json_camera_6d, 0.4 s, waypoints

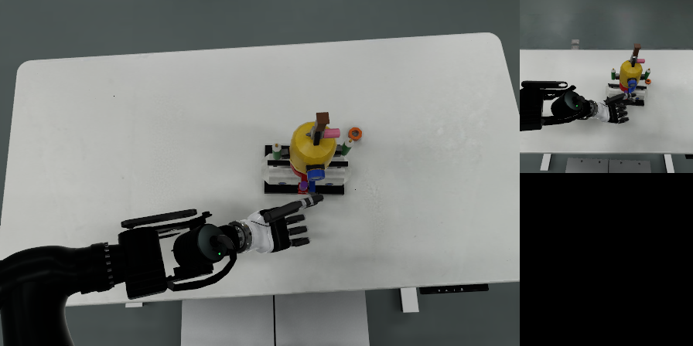R 419 17 705, -80 7 60, 17 -92 34, 0, tips -41 136 183, -46 161 204, -49 122 152, -69 128 142, -89 134 133. L 102 51 853, 82 -56 12, -2 18 98, 57, tips 37 85 198, 40 173 210, 44 111 155, 66 115 148, 87 119 142. Camera 959, 0 -30 -95
{"right": {"position": [0.419, 0.017, 0.705], "rotation": [-0.575, -0.378, -0.726, 0.174, -0.923, 0.343], "gripper": 0.000, "thumb": [-0.041, 0.136, 0.183], "index": [-0.046, 0.161, 0.204], "middle": [-0.049, 0.122, 0.152], "ring": [-0.069, 0.128, 0.142], "little": [-0.089, 0.134, 0.133]}, "left": {"position": [0.102, 0.051, 0.853], "rotation": [0.575, 0.806, -0.139, -0.020, 0.183, 0.983], "gripper": 0.057, "thumb": [0.037, 0.085, 0.198], "index": [0.040, 0.173, 0.210], "middle": [0.044, 0.111, 0.155], "ring": [0.066, 0.115, 0.148], "little": [0.087, 0.119, 0.142]}}

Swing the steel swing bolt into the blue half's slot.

{"right": {"position": [0.419, 0.017, 0.706], "rotation": [-0.575, -0.378, -0.725, 0.175, -0.923, 0.343], "gripper": 0.000, "thumb": [-0.041, 0.136, 0.183], "index": [-0.046, 0.160, 0.203], "middle": [-0.049, 0.122, 0.151], "ring": [-0.069, 0.128, 0.142], "little": [-0.089, 0.134, 0.133]}, "left": {"position": [0.108, 0.047, 0.853], "rotation": [0.651, 0.749, -0.122, -0.029, 0.186, 0.982], "gripper": 0.055, "thumb": [0.037, 0.085, 0.198], "index": [0.040, 0.173, 0.210], "middle": [0.044, 0.111, 0.155], "ring": [0.065, 0.115, 0.148], "little": [0.087, 0.119, 0.142]}}
